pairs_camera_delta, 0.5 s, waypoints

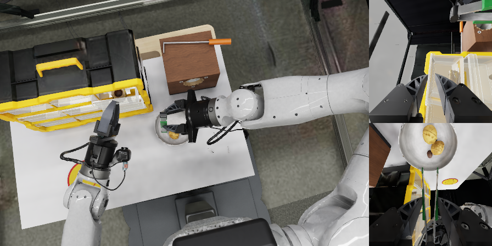R -53 -10 863, -82 12 56, 2 98 -19, 33. L -183 -46 768, 29 -96 -4, 7 -2 100, 26. Camera 1025, 0 -20 -98

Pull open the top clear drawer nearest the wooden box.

R: grip=-4 | L: position x=-1 y=+0 z=-1 rotation rx=-0.3 ry=-0.4 rz=-0.4 grip=-26
